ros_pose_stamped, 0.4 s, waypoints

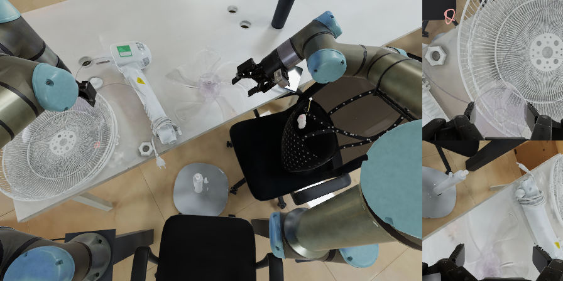R 514 -167 158, -6 65 -76, 11 76 64, 87. L 468 359 196, 0 1 -100, 15 99 1, 66. Camera 92 2 767, 35 -7 -93, -9 -100 4
right_pose: {position: {x: 0.5144, y: -0.1668, z: 0.1583}, orientation: {x: -0.043, y: -0.936, z: -0.346, w: 0.049}}
right_gripper: {position: 0.0873}
left_pose: {position: {x: 0.4681, y: 0.3592, z: 0.1956}, orientation: {x: 0.077, y: 0.997, z: 0.003, w: 0.000}}
left_gripper: {position: 0.0661}

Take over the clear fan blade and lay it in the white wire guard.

right_pose: {position: {x: 0.5731, y: -0.2819, z: 0.1307}, orientation: {x: -0.131, y: -0.968, z: -0.211, w: 0.031}}
right_gripper: {position: 0.0876}
left_pose: {position: {x: 0.4459, y: 0.4301, z: 0.1938}, orientation: {x: 0.103, y: 0.995, z: 0.000, w: 0.000}}
left_gripper: {position: 0.0252}
